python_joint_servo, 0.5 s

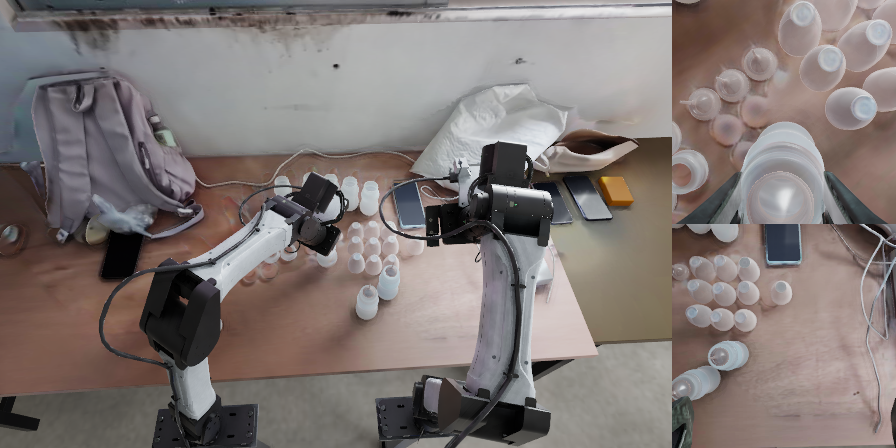R joints -13 76 99 -85 -5 -12, 267 -276 325, 48 -2 -88, 0 -100 2, 98. L joints -35 107 87 -44 0 0, 371 -29 134, 35 -24 -90, -58 -82 0, 38. Camera -116 -43 933, 55 -2 -83, -5 -100 -1
right.servo_j([-0.232, 1.319, 1.723, -1.480, -0.090, -0.209])
right.gripper.move(0.098)
left.servo_j([-0.615, 1.870, 1.515, -0.770, -0.005, 0.004])
left.gripper.move(0.038)

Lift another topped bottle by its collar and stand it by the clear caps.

left.servo_j([-0.620, 1.881, 1.449, -0.722, -0.002, 0.017])
left.gripper.move(0.033)
